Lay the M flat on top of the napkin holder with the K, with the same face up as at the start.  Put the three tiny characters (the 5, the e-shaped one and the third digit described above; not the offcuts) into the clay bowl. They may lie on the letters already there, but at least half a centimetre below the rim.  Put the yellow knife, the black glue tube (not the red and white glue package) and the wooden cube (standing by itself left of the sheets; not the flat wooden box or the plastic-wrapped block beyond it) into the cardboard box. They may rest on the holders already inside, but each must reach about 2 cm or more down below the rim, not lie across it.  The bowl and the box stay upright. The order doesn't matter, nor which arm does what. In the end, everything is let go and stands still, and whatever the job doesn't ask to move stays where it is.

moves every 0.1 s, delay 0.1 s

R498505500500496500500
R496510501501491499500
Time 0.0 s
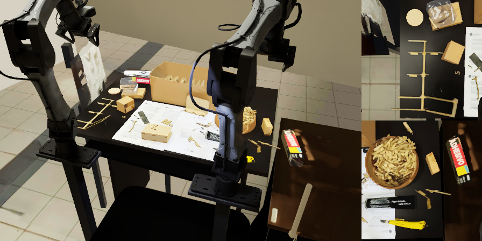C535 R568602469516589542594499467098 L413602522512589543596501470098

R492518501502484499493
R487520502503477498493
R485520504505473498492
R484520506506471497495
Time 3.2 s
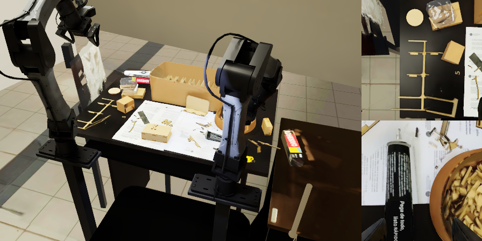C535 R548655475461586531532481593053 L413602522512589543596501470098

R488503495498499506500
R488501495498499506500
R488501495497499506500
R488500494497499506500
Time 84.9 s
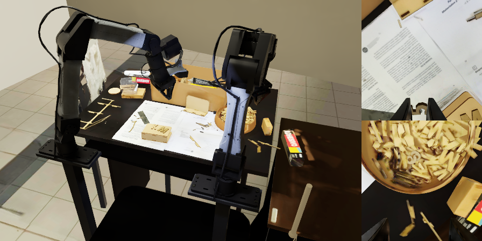C535 R565645484499599517589493544049 L488651508524596516553501415015

R508457489511520502510 L524501496502503497500
R505465491509516502505 L523500497502503497500
R504462490509517501509 L530499497503503495500
R503462490509518501509 L535498498503502493500
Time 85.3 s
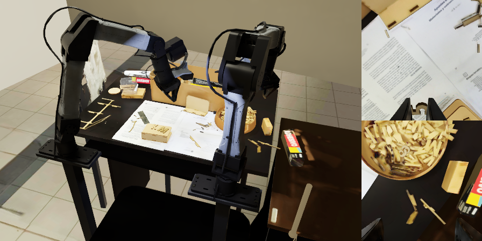C535 R568636480501597524596492527060 L494652506525596515549501413015

R502465491509517501505 L535497498503502493500
R502461490510518501510 L539498497503502492500
R503459489510520502510 L541498497503502492500
R502463491509518501505 L537497498503501492500
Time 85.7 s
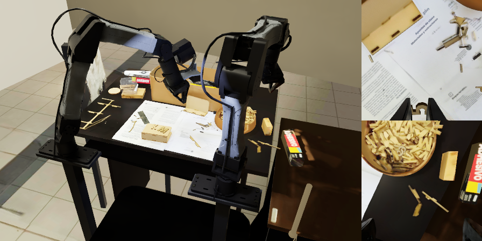C535 R568627477503596528599493512074 L504653504531594516544500410015

R500461491510519501509 L540497497503502492500
R498460490510520502509 L541497497503502492500
R499463491510518501505 L538497499503501492500
R499461491510519501509 L540498498503502492500
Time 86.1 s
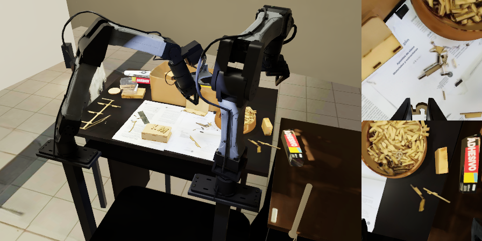C535 R568618474507594534600495494085 L517653502538591517540500408015

R498461490510519501509 L541498497503502492500
R498465491509517501505 L538497498503502492500
R499469492508516500500 L540497497503502492500
R500473492507514500500 L541498497503502492500
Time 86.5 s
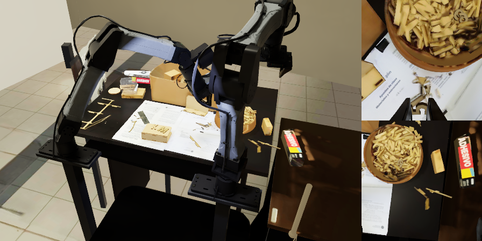C535 R567608472510592539598498479093 L528654500545588517536500407015

R501478494506512499500 L538497499503501492500
R502483495505508498500 L539500498503502492500
R502487497504506497500 L540502497504503492500
R503489498504504497500 L536501499503502492500
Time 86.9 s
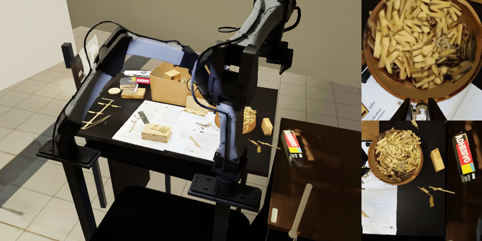C535 R567605470511591539595501470093 L540655498551585517532500405015

R504488499504503496500 L533506500503502493500
R504489499504503496500 L529509501503501494500
R504489500505502496500 L529513504503501495500
R504490501504502496500 L526516505502500496500
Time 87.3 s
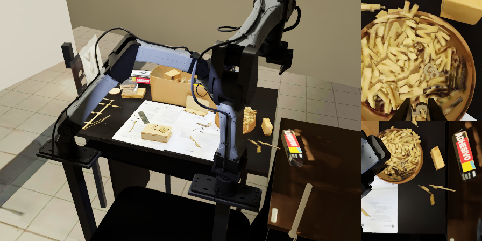C535 R566605469511591539595501469093 L549658496555582517529500404015

R504489501504502496500 L518511504502500497500
R504489501505502496500 L513511505
R504490501505502496500 L511508505502499498500
R504490501504502496500 L513508506502499497500
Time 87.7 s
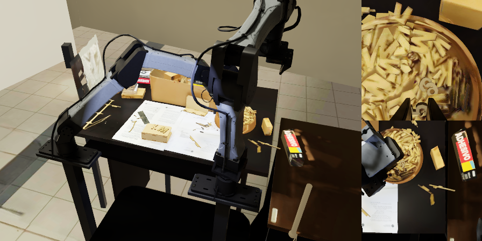C535 R566604469511591539595501469093 L554664496556581516528500404015

R504490501504502496500 L511507505502499497500
R504490501504502496500 L509508505
R504490501505502496500 L508506505
R504490501505502496500 L509506505
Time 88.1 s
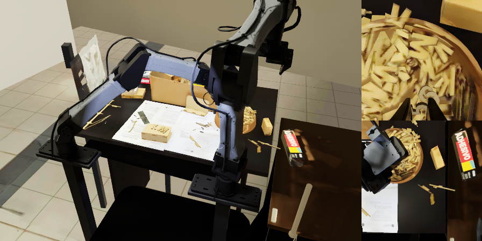C535 R566604469511591539595502469093 L556667497557581517528500404015

R504491501504502496500 L509507505
R504491502504502496500 L509507505
R504491502504502496500 L508505504
R504491502504502496500 L506503504
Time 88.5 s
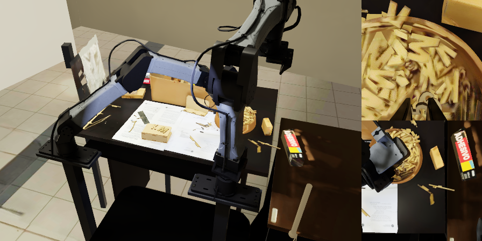C535 R567604469512591539595501469093 L557670497557581517528500404015

R504491502504502496500 L506500504
R504492502504502496500 L505498504
R504492502504501496500 L505498504
R504491502504501496500 L505498504
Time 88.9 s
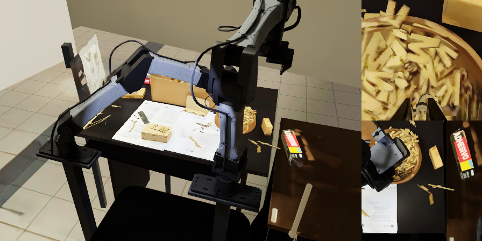C535 R567604469512591539595501468093 L557670497557581517528500404015

R504491502505501496500 L505498504
R504491502505501496500 L504499504
R504491502504501496500 L504500504
R503492502504501497500 L503501504
R503492503504501497500 L503501503
R503492502504501497500 L503501504
R503492503504501497500 L503501504
R503492502504501497500 L503501504
R503492503504501497500 L503501503
R503492503504501497500 L503501503
R503492503504501497500 L503501503
R503492502504501497500 L503501504501499499514
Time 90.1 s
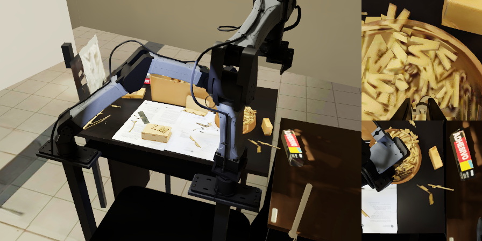C535 R567604469512591539595501468093 L558670497557580517528500404015

R503492502504501497500 L503501503501499499513
R503493502504501497500 L503501503501499499508
R503493502504501497500 L503500503
R503493503504501497500 L503499503
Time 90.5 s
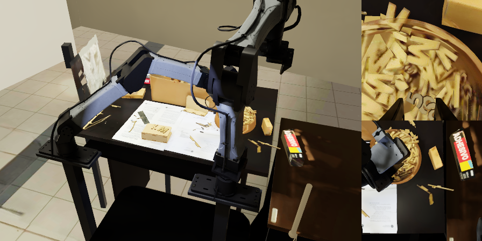C535 R567604469513591539595501468093 L558670497557580517528500404027

R503493503504501497500 L503499503
R503493503504501497500 L503499503
R503493502504501497500 L503499503
R503493502504501497500 L503499503
R503494502503501497500 L503499503
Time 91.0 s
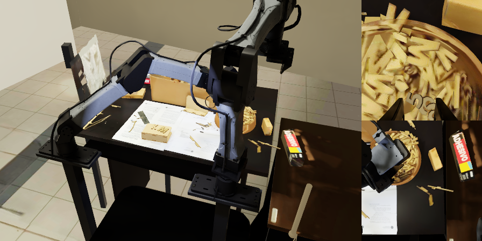C535 R567603469513591540595501468093 L558670498558580517528500404027

R502496502502500498500 L502500502
R502497502
R503497502
R503497502
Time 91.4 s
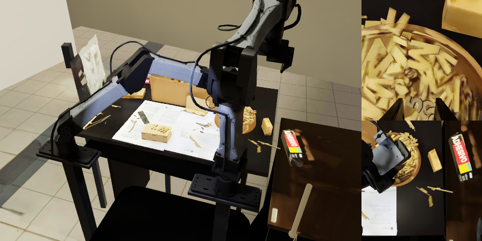C535 R567603469514590541595500467093 L559670498558580517528500404027

R502497502
R502497502
R502497502
R503497502
R502497502
R502497502
R502497502 L495487500
R502497502 L491475498
R502497502 L481460498
R502497502 L472445497
R502497502 L463438500500497500506
R502497502 L460436504500494498506
R502497501 L456447506500492499500
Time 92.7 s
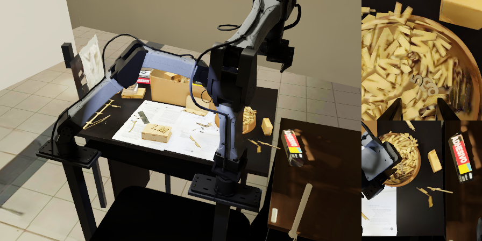C535 R567603469514590541595500467093 L552661496557581517529500404031

R502497501 L463466507499492501500
R502498501 L461476510498491502506
R502498502 L457479510498490502506
R502498502 L448477510498489502500
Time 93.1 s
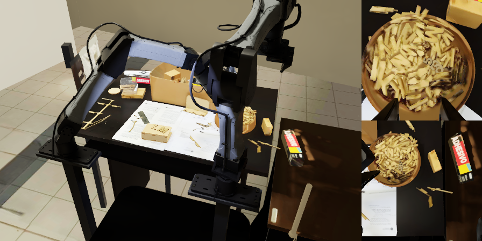C535 R567603469514590541595500467093 L543653497556581521534500406037

R501498502 L458471509499491500500
R501498501 L459465510499491498507
R502498501 L457468509499490499507
R502498501 L449473509498489501500
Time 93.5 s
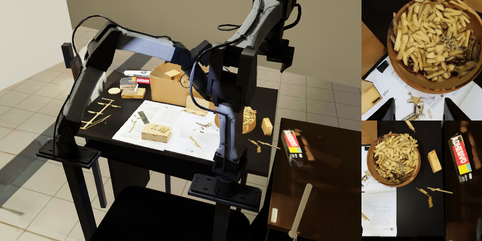C535 R567603469514590541595500467093 L532648500553582524542500409043

R502498501 L457476508499491501500
R501498501 L456476508499491501506
R502498501 L453478507499491501506
R501498501 L445478507498489502500
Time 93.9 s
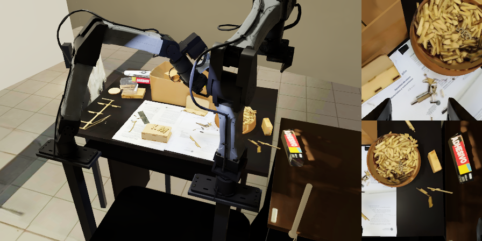C535 R567603469514590541595500467093 L521643502550582527549499413049

R501498501 L453479506498491501500
R501498501 L454478506499491501506
R502498501 L452480505498491502506
R502498501 L445482505498490503500
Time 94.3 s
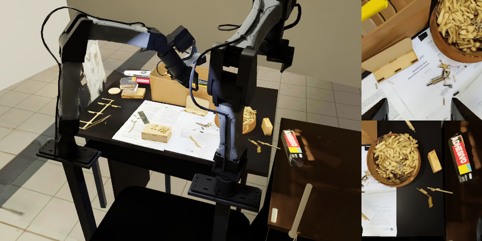C535 R567603469514590541595500467093 L510637505548582531556499417054

R502498501 L453484504498491503500
R501498501 L452483504498491502506
R501498501 L451484503498491503506
R501498501 L444485503497490503500
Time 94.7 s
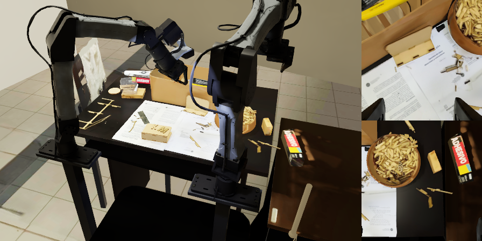C535 R567602469514590541595500467093 L499632508545583534562498422060

R501498501 L451486501497491503500
R501498501 L451486501497491503507
R501498501 L450487500497491503507
R501498500 L444487501497490504500
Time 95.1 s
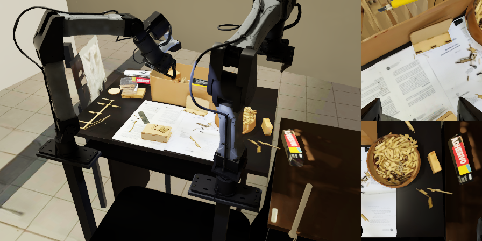C535 R567602469514590542595500467093 L488627511541583537569498427066

R501498500 L452489498497492503500
L452488497497492503506
L451490497496492503506
L445489499496491504500
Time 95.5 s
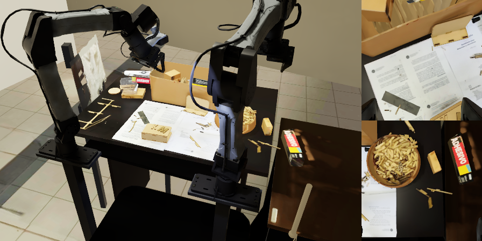C535 R567602469514590542595500467093 L476622513537584540575498434072

L454491496496493503500
L455489493496495503506
L455488493497495503506
L449484496497493502500
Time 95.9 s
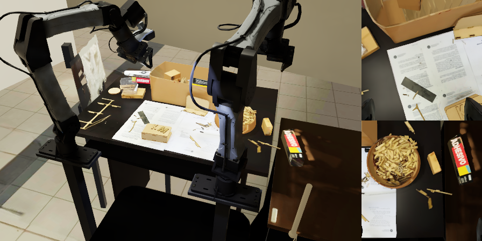C535 R567602470515590542595500467093 L463620516530586542581500442077

L459483494498495501500
L460481493498496500506
L459482492497496501506
L453482494497495501500
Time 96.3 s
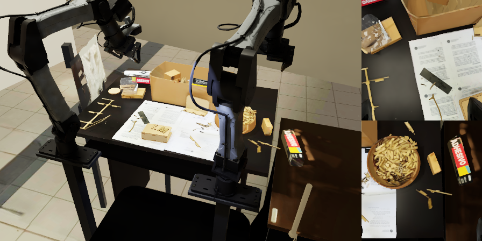C535 R567602470515589542595500467093 L453616518525586544586501448081

L461484492497496501500
L462484490497497500507
L461484489497497500507
L455482491497495500500
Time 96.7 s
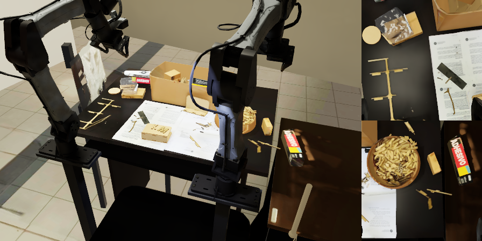C535 R567602470515589542595500467093 L439611522520587544590501457089

L465485488497497500500
L468485487497498500505
L471488487497499500505
L470488488497498500500
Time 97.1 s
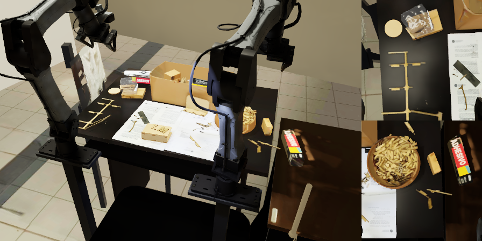C535 R567602470515589542595500467093 L427606524515588545593502464094

L475490489497499500500
L482493488496500499500
L486496489496500499500
L489498489495501499500
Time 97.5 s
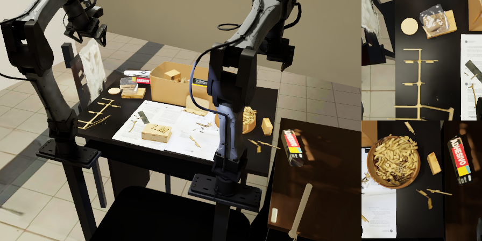C535 R567602470515589542595500467093 L418602524512588546595503469095

L491499489496501499500
L492498489497501498500
L493498488497500498500
L493497489497500498500
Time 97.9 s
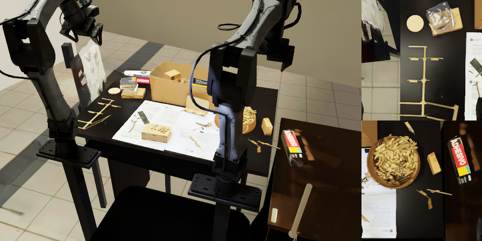C535 R567602470515589542595500467093 L415602525511589545596503471095

L495497490497501498500
L497499490497501498500
L500500489497502498500
L501500488497502498500
